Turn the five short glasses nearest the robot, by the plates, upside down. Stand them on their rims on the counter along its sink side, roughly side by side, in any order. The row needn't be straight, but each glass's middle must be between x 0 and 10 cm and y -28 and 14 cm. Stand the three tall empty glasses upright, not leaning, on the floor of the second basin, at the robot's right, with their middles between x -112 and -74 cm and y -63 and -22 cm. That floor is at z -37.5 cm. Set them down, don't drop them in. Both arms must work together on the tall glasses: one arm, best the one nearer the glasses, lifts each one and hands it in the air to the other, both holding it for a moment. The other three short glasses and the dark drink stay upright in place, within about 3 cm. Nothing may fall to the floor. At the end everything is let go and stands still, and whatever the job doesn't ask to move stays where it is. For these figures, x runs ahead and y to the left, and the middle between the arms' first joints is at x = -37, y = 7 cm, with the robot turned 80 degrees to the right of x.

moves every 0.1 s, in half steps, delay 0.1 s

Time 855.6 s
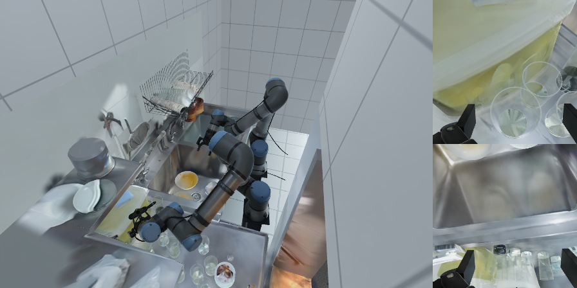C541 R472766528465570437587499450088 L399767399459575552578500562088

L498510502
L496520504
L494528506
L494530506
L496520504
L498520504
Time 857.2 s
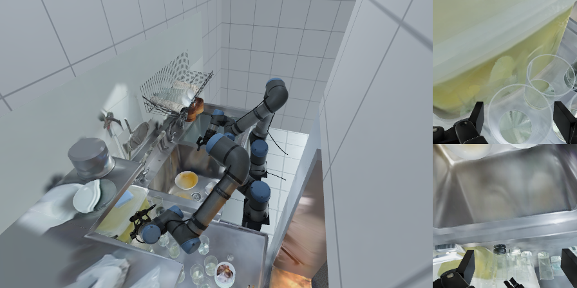C541 R472766528465570437587500451088 L397777401458575552578501562070

L500504502502500500460
L500504498500500500460
L502494498500500498460
L502482498
L502470500
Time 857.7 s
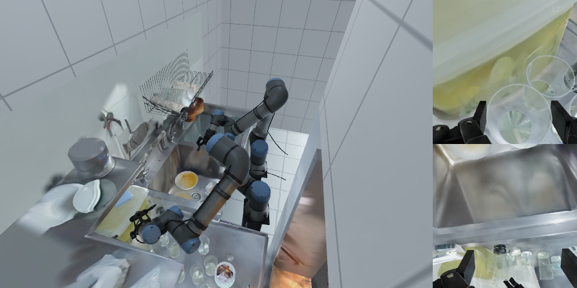C541 R472766528465570437587500451088 L397776401459574552578500562067

L498462498
L498474498
L498486498
L498494500
L498494500
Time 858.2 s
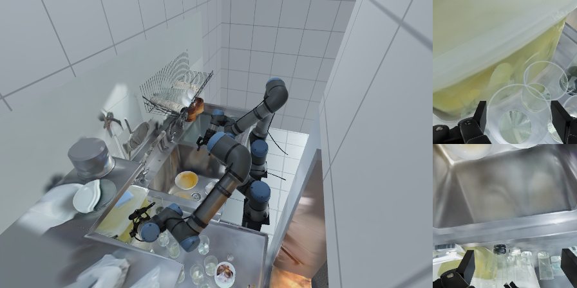C541 R472766528465570437587500451088 L397772401459575553578499562067

L498496500
hold
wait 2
L506448508494506504490
L529336535482516514490
L563242565470524519490
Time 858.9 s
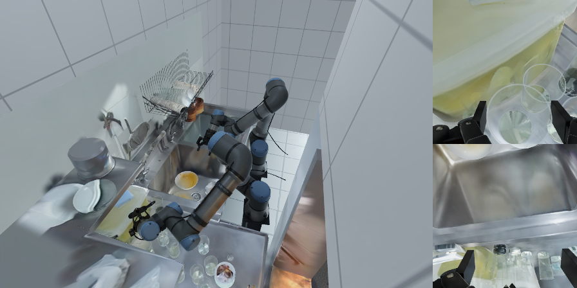C541 R472766528465570437587500451088 L398766402459575552580502560067

L553310551476518514490
L543378541484512508490
L518460516494504504490
L514466514
hold
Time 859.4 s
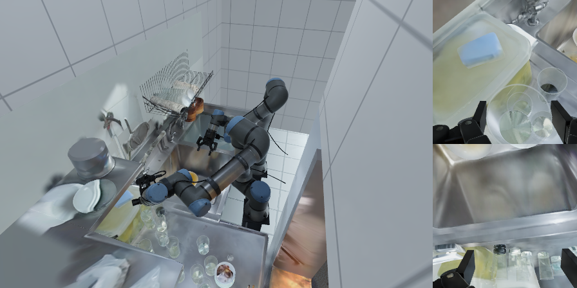C541 R472766528465570437587500451088 L407731411457578545585518550067

hold
L502504498
L502504498
L502504500
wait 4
L500504522500506498490
L504518582502518496490
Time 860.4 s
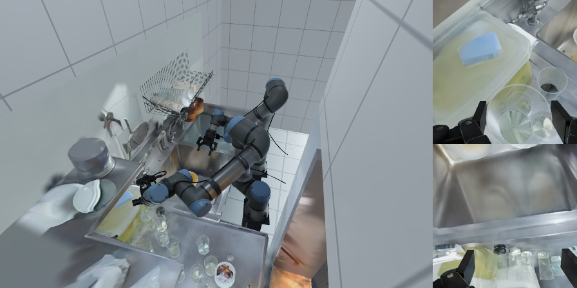C541 R472766528465570437587500451088 L407732412457578545585518550067

L517536668504538494490
L543554747506554490490
L578562800506568488490
L562542701502546492490
L590544706504550492490
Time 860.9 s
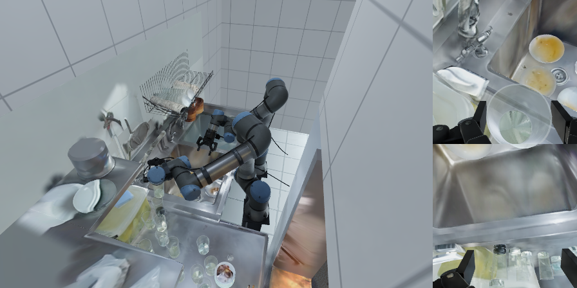C541 R472766528465570437587500451088 L416741457481578559598511518067

L630550727504560490490
L616542700504552490490
L629538671502550492490
L653540663504552492490
L702550694504566488490
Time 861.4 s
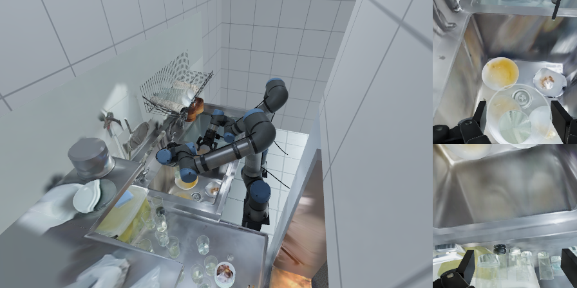C541 R472766528465570437587500451088 L441751500510577563598504479067

L665536633504550490490
L608522578502532494490
L549508531500514498490
L512502506
hold
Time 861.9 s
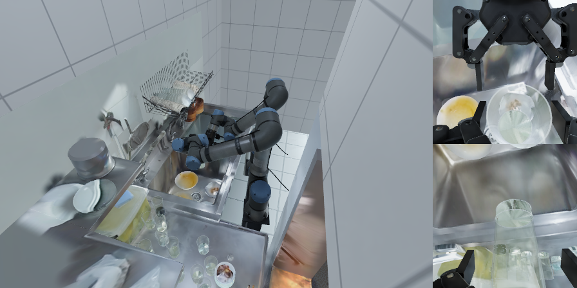C541 R472766528465570437587500451088 L469757523533574558587500451067

hold
hold
R498508494 L506498510
R494514488 L512498520
R496516488 L510498518
R496514488 L510500516
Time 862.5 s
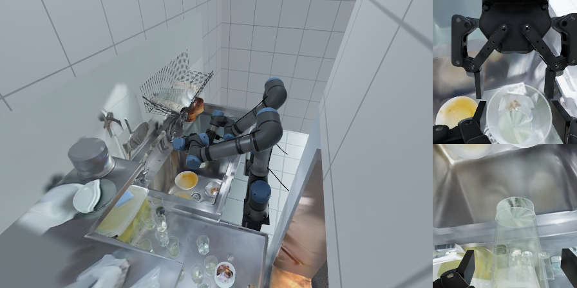C541 R471767527464569437587500450088 L470757525533575558587500451067

R496514488 L510500516
R496516486 L510500518
R498510492500500500460 L506500510
R500506496500500500460
R500504498500500500460
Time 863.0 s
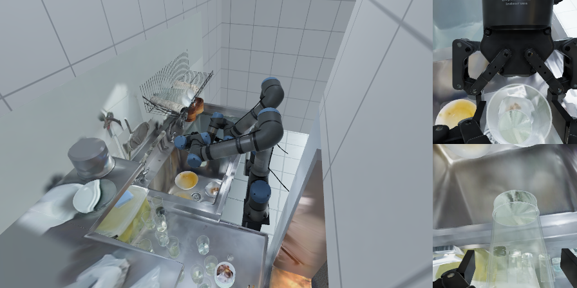C541 R471769525464569437587500450079 L472757528533575558587500451067

R500504498500500500460
R500504498500500500460
R502504500500500500460
R502504500500500500460
hold
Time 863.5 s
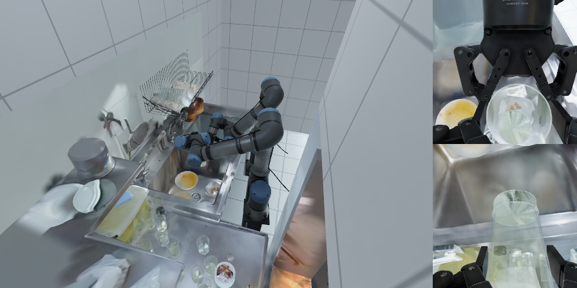C541 R470769525464569437587501450063 L472757528533575558587500451067

hold
hold
L500498500502500500521
L500498500502500500521
R504496504 L498488494502500500521
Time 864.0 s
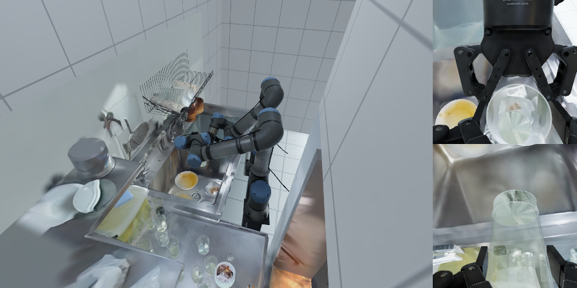C541 R471770525464569437587501450063 L472757528533575558587500451069

R506490506 L494482488500500500516
R506482510 L488474482
R504480510 L488474482
R504480512 L488474482
R506480510 L488474484
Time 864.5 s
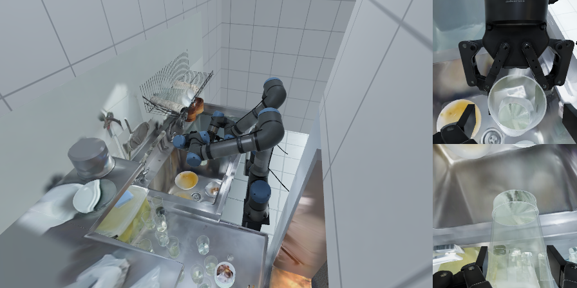C541 R472767527464569437587500450063 L471753526533574558587500451087

R504486508 L490484488
R500492502 L494492494
hold
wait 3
R492500512500502500490
R475504548502510500490
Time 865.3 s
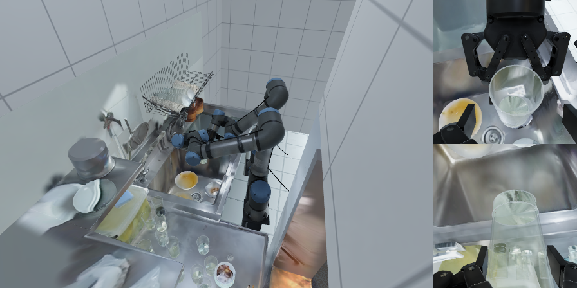C541 R472765528464569437587500450063 L470750524533574558587500451087

R454512601502520500490
R441522659502530500490
R442534707502538500490
R455546743504542498490
R481556768504544498490
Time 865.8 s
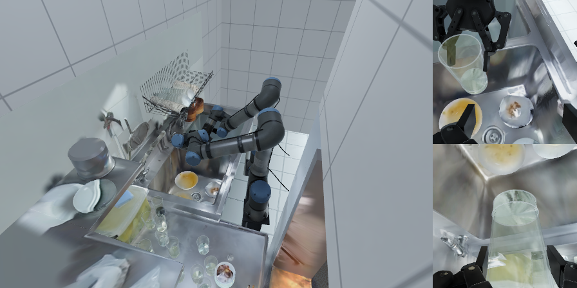C541 R461770559452570447575501434063 L469750524533574558587500451087

R513564774502544498490
R541568761502542500490
R560564725502536500490
R561554675502528500490
R546536609500518500490
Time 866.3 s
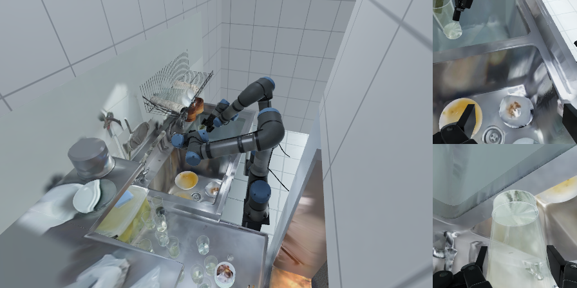C541 R467784617438571467550503413063 L469750524533574558587500451087

R521518548500508500490
R506504512
hold
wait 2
R498510506
R492536520500496500490
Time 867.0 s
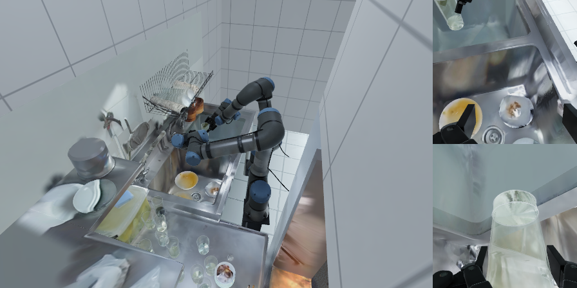C541 R471787626437571470545503411063 L469750524533574558587500451087

R483576540500490498490
R479618556500486498490
R481658566498482498490
R489692566498480498490
R499716560496480498490
